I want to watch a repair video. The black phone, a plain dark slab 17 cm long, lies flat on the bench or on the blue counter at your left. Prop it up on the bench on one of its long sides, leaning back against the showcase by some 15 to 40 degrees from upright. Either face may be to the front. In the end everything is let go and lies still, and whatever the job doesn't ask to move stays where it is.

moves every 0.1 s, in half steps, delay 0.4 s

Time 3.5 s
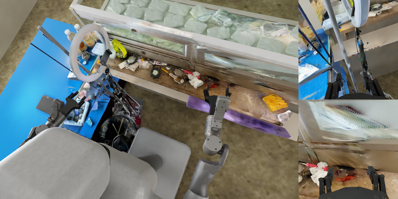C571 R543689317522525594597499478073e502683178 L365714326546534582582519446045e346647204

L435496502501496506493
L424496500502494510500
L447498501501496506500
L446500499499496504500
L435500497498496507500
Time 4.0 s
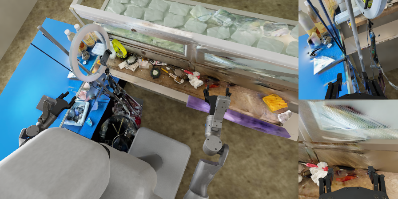C571 R543689317522525594597499478073e502683178 L350713326542535584582524449041e344646206

L423500496500494508500
L446502497499496506500
L448504496498494507493
L439504494498494507493
L426506491498494509500
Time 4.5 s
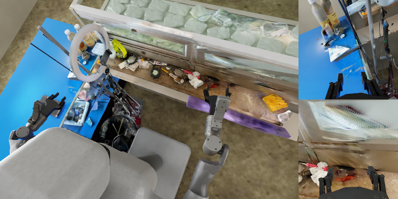C571 R543689317522525594597499478073e502683178 L334713326537537585583529452039e342645208

L447502494499496506500
L447502494499496506500
L436504491498494507500
L427504489496492507500
L451502492497494505500
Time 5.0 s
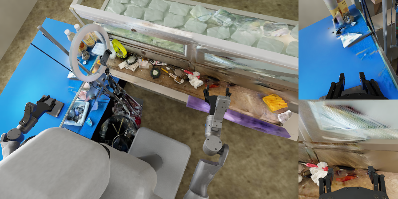C571 R543689317522525594597499478073e502683178 L319714323530541586583533455032e339644211

L459500493499496504493
L462498495499496504493
L462498495499496504500
L470498495
L475498498501498504500
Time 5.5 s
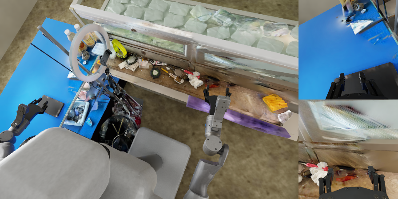C571 R543689317522525594597499478073e502683178 L305715321524545586583536458031e337644214

L479498499
L484498500500498502500
L484498500
L485498499499498502500
L485498499
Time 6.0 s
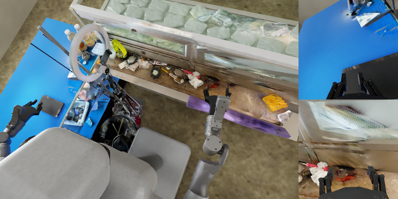C571 R543689317522525594597499478073e502683178 L297715319521546586583539459026e336644216

L489498498
L494498499
hold
hold
hold
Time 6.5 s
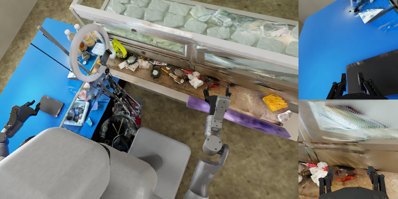C571 R543689317522525594597499478073e502683178 L293715319519547586583539460026e336644217

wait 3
L496500499
L493502496
L488502495
L488502493
L488500493
L488502495
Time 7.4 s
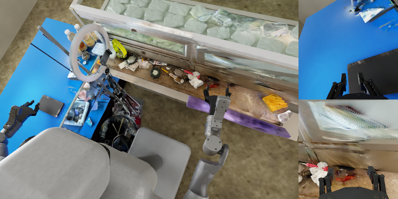C571 R543689317522525594597499478073e502683178 L292715318519547586583540460026e335644217

L486504495
L489506497
L489510498
L492512500
L494512499
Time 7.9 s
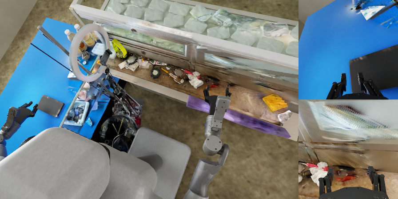C571 R543689317522525594597499478073e502683178 L289715317519547586583540460026e335645219

L496514501
L496516501
L496516501
L494514501
L494516501
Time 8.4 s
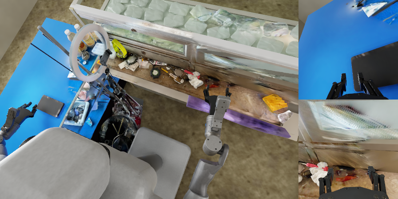C571 R543689317522525594597499478073e502683178 L287717317519547586583540460026e334646222

L496514501
L498514500
L500514500
L502514500
L502514500
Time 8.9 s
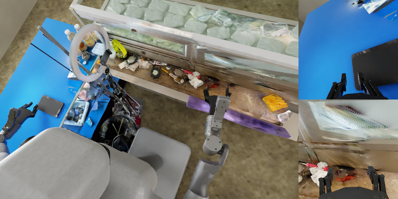C571 R543689317522525594597499478073e502683178 L285720317519547586583540461026e334649225

L502512500
L501512498
L503514497
L501514498
L502514500
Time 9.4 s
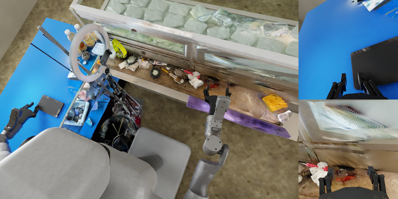C571 R543689317522525594597499478073e502683178 L285723317518547586583540461026e334651227

L501516498
L500500500500500500500
L500500500
hold
hold
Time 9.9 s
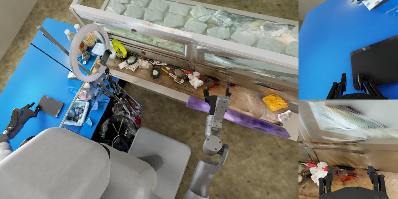C571 R543689317522525594597499478073e502683178 L285724318518546587583541461025e334652229

L501502498500500500476
L501502498500500500476
L500502500500500500487
hold
hold
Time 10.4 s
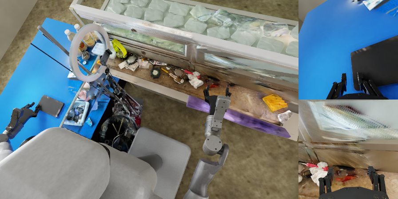C571 R543689317522525594597499478073e502683178 L285724318518546587583541461019e334652229

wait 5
L516480506504504499499
L530458513506510499499
L539440517510512498499
L541438517510512498499
L545440514510514498499
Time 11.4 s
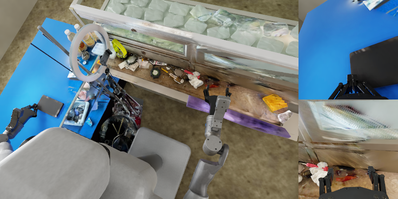C571 R543689317522525594597499478073e502683178 L285724318519546587583541461003e334652229

L531456511508510498499
L539462507508510498499
Re511498495 L553460506510514498499
Re513498495 L561454506510516500499
L542466504508510500499
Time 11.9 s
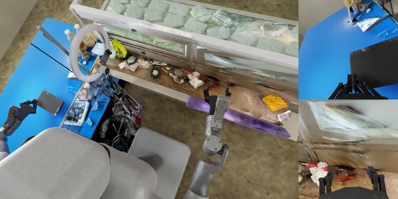C571 R543689317522525594597499478073e503683178 L295712322529539587579542455003e334648223

L547476499508512500499
L561478497508516500499
L571478497508518500499
L550482496508512500499
L552488493506512501499
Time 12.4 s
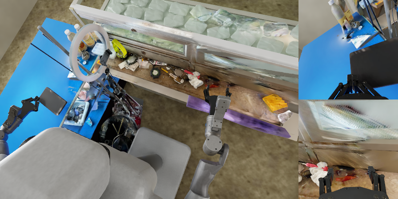C571 R543689317522525594597499478073e504683178 L307704323539533586574545449003e336645218

L564490491506514501499
L574488492508516500499
L552492493506510501499
L552494493506510501499
L566494492508514500499
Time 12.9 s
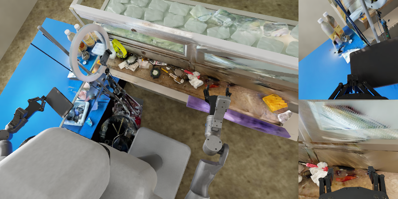C571 R543688317522525594597499478073e504683178 L322700322550528582567548443003e338646214

L576496492508516500499e523522484
L552494495506510501499e521522487
L553494497506510501499
L565498496507514502499
L575500494508516500499
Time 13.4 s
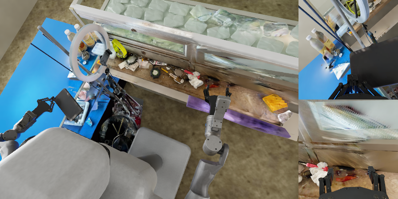C571 R543688317522525594597499478073e504683178 L338700319559525577559552438003e341647210

L552498495506510499499
L553500497506510501499e523524494
L565502498506514501499e528530495
L576498498508514500499
L553498499506510501499
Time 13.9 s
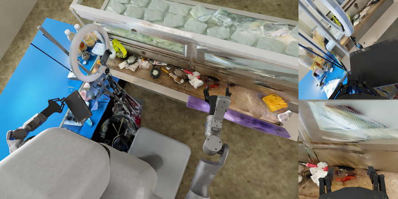C571 R543688317522525594597499478073e504683178 L353700318567522571550556434003e346651208

R493500496501498496500 L553498499506510499499
R488498493500494490500 L566500500506514501499
R485500491499492488500 L578500499508516500499
R488498495500494492500 L554498501506510501499
R483500490499492488491 L554496501506510499499
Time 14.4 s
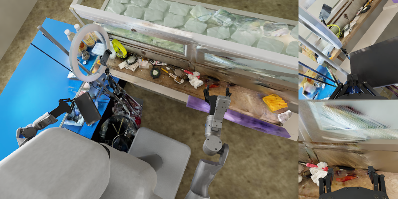C571 R543688317522524595598499478073e504683177 L368702316574521564542559432003e351657207

R476498485500490482491 L565498503508512500499
R471500482499488480494 L577498502508514500499
R479500489499490488500 L554494503506510499499
R479500489499490486494 L555492505508510498499
R476498485502488481494 L567494504508512500499
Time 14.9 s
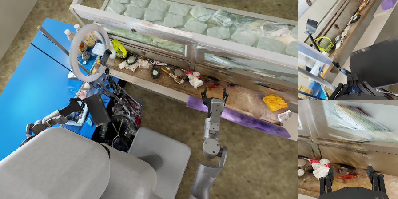C571 R540688314518522596598488484068e507680173 L383704316580520556533563430003e354661208

R471500482501488479500 L578490506510514500499
R478502487499492486500 L553490506506510501499
R479500489499490486493 L553488506506510499499
R476498487500488482493 L567490504508512500499
R471500484499488480500 L578488506510514500499
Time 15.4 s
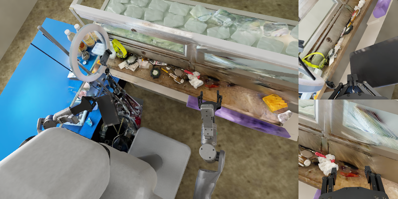C571 R534687311512519597596473493059e510676167 L400705316586518548524568430003e359667210

R478500487499492486500 L555488505508510500499
R480498486501492485494 L555486505508510500499
R476496485502488481494 L567486504508512500499
R471500484500486482500 L577482504510514500499
R481500488499492486500 L554486503508508500499
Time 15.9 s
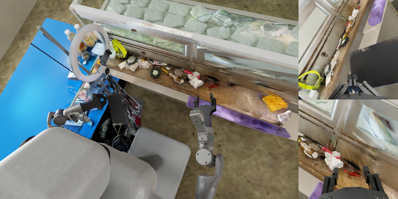C571 R528688308506518598591459502053e514672162 L415704317590517539516572433003e363673213

R481500488499492486494 L554484503508508500499e501508514
R476498485500488482494 L564484501511510502499e498510519
R471498482501486479500 L576480498513514501499
R481500488501492485500 L555484499508510500499
R481500488499492486494 L555482499508510500499
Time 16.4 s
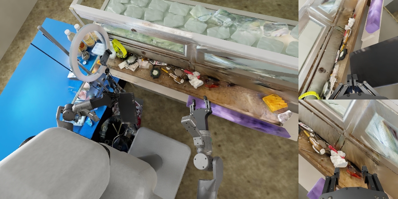C571 R522687304500518598584446509046e517668158 L429702318593517532508577436003e368677217

R476498485500490482494 L565484496509510502499
R471498484501488479500 L575478496512512499499e508514525
R479498489501490487500 L555480497508508500499e493506520
R481498488499490488493 L553484491509510502499
R478498485500490482493 L565482488511512502499
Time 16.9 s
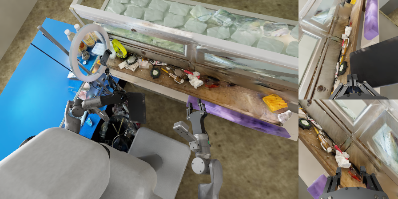C571 R516687301494518598573434517039e521664156 L445701317595518524499582442003e370680222

R473498484501488479500 L576476490512512499499
R479498489501490485500 L554480493510508500499e501508522
R480500493501490485494 L553480491508508500499e496506524
R474500494500490482495 L562484485511510503499
R470500495499488480500 L574476484513512501499
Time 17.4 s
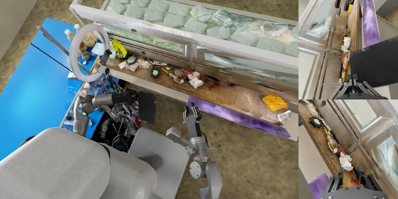C571 R510686297487519597560423523031e525660153 L460698315597519517492586450003e373684227

R479498497501492485500 L553478491510508498499
R476500504501492485500 L553478489510506500499e502506524
R471502507500490484500 L558482486511508502499e501506529
R471500509500490484500 L557478482511510502499
R477500508501492487500 L547480489508506500499
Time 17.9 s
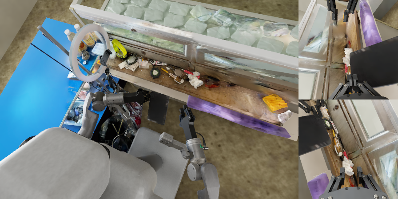C571 R504687295481521596546415528026e528657153 L475695313597520510486590459003e377686232

R483498506502494491500 L533484492506504499499
R483502508500494490500 L517488496e488500517
R482504511499494488500 L506492499e480498517
R482500511502494489500 L500496498
R483500508502496491500 L502492500
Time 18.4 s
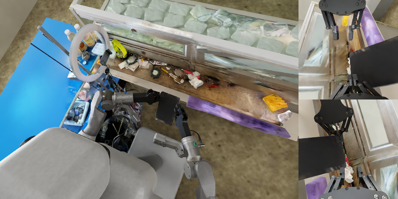C571 R498687296477523594533410530026e531659156 L487693310597522507481592467003e380688237

R487500507500496492500 L502492500
R490500509501496494500 L502492500
R490500509501498494500 L502494500
R489502507500498492500 L502494500
R495500505 L502494500e489498507
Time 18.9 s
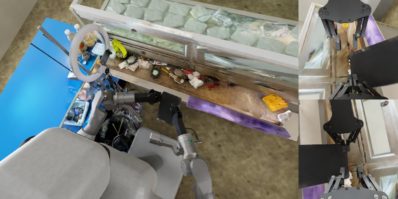C571 R493688298474526593523408532026e532661159 L488692310597522506481593468003e378688239

R499498504 L502494500e489498507
L500494500
L502492500
L502494500
L502494500
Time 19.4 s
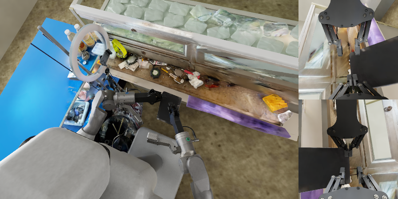C571 R490688299473527592518407532026e532663161 L489692310597522506481593468003e377688240

L500494500
L500494500
L502494500
L502494500
L500494500
L500494500
L502494500
L502494500
L502494500
L500494500
L500494500
L500494500
L502494500
L502494500
L500496500
L500496500
L500496500
L500496500
L500496500
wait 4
R499500502
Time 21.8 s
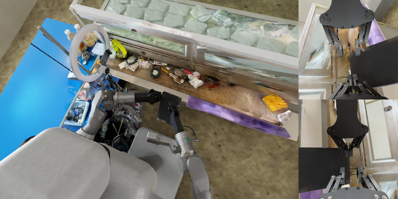C571 R490688300473527592518407532026e532663162 L489692309598521506482593468003e376688240

R496502507
R497504511499498502500
R499506513
R499504513
R501504512
R503506512
R505506511
R503506512
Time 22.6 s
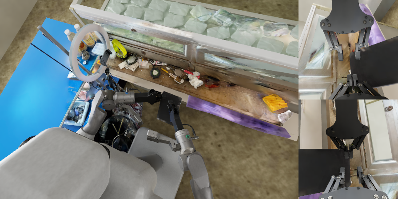C571 R490689302472527592518407533026e532665164 L489692309598521506482593468003e376688240

R503506514
R503506512
R502506510
R501508506
R501508506
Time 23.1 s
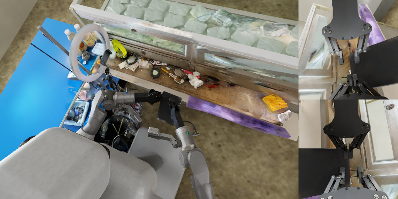C571 R491690305472527592518407533026e532667166 L489692309598521506482593468003e376688240

R501508506
R501508506
R501508506
R501508506
R500500500
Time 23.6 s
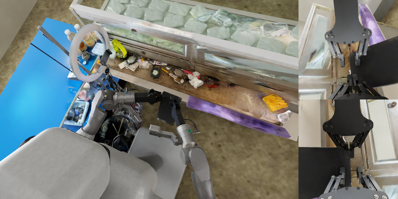C571 R492691307472527592518407533026e532669168 L489692309598521506482593468003e376688240

R500500500 L503500497
L503500497
L501500498
R502502500500500500475
R502502500500500500475
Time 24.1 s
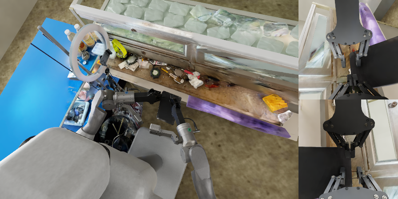C571 R492692308472527592518407533025e531670169 L488692310597521507482593468003e376688240

R500502500500500500486
hold
hold
hold
hold
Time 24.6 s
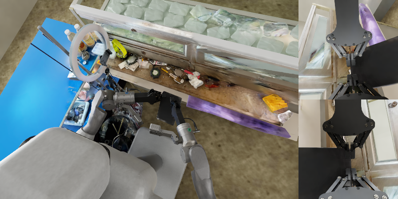C571 R492692308472527592518407533003e531670169 L489692310598521506482593468003e376688240

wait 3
L500500500500500500514
L500500500500500500514
L500500500500500500511
R500496500
R500496500
R498496500
R498496500
R500496500
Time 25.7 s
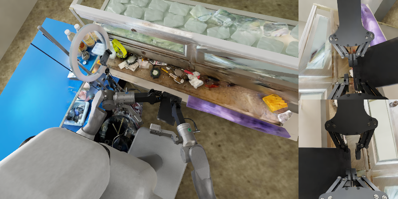C571 R492693308472527592518407533003e531670169 L489691309598521506482593468015e376688240

R500496500
R498496500 L487498499500500500506
R498496500 L476494496500500500506
R517492492506504507498 L453490493500500502514
R535488485509510512498 L438486490500500502511
R555496480510516516498 L428486491500500502520
R561496479511518520498 L428486491500500500514
R553500481510514516498 L441490494502498501508
R556500486510514516498 L470496497
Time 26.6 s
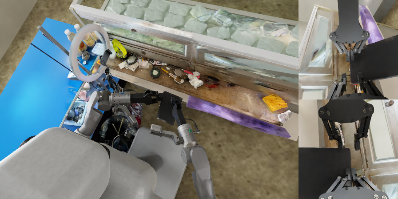C571 R494691308473524593522407530003e531669167 L483689308598521506482593468027e372686238

R567498488513518521498 L492498500
R551500492510516514498
R551504492510516514498
R566496490513518521498
R554500493510514516498
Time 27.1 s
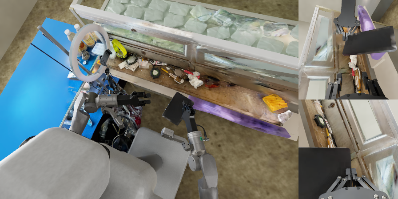C571 R508689304484509598540410515003e528665160 L470687306598521506482593468043e362681234

R552498493510514516498
R566496490515518521498
R553498491512514514498
R551500492510514514498
R566494492513518521498
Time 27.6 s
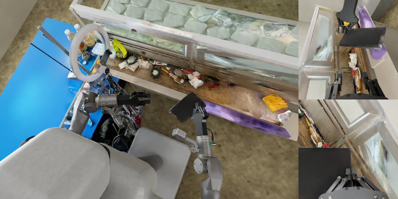C571 R522689301497498600554416500003e524666158 L470687306598521506482593468043e362681234

R552496493510516516498
R552494493512516516498
R566494490515518521498
R554496493512514514498
R552496495512514514498
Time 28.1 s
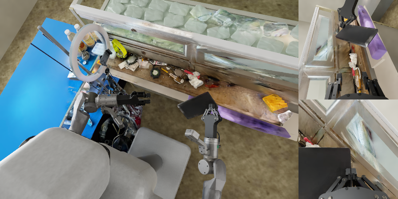C571 R537689299512489599566427484003e520668159 L470687307598521506482593468043e362681234

R566496494515518521498
R552496495512514516498
R550500502514516515498
R565504507518520522498
R547502505512514516498
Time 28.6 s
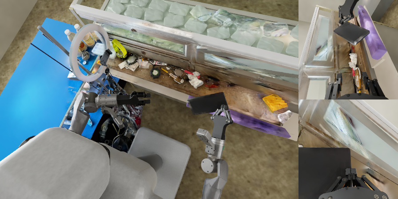C571 R550689297528482594573440467003e516671162 L470687307598521506482593468043e362681234

R544504512512514514498
R558514517515520521498
R540508513512514514498
R537508518512512514498
R549518523515516519498
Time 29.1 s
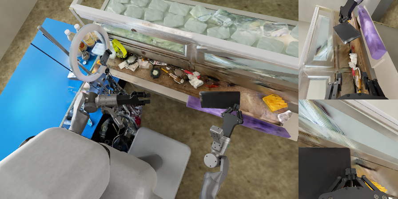C571 R564691298544477587575456451003e513677169 L470687307598521506482593468043e362681234

R540512521512514516498
R531508519511512512498
R531510517509510512498
R529510518509510510498
R524506515508508508498
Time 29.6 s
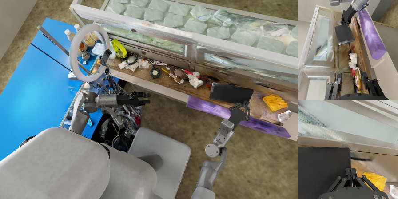C571 R575695302559477578573473437003e510683180 L470687307598521506482593468043e362681234

R515502509505504505498
R510500508
R509502510
R507504513
R505502513
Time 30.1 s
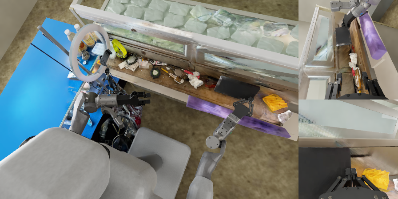C571 R582699306567478571570484430003e509686189 L470687307598521506482593468043e362681234

R505502513
R505502513
R502500510
R501498504
hold
